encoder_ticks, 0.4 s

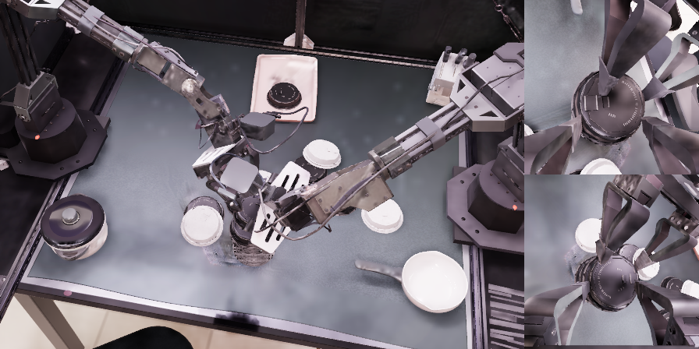R joints 37 21 0 -42 67 64, -172 -14 143, 39 48 -78, 92 -27 30, 54. L joints -9 6 23 -39 31 28, -144 15 139, -43 -48 -77, -90 29 33, 54. Camera -718 -121 982, 59 11 -80, 18 -98 0
2465,2284,2043,1573,2806,2773,54,1950,2120,2311,1607,2397,2363,54

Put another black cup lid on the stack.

2472,2316,2022,1561,2803,2792,54,1911,2150,2349,1589,2348,2375,54
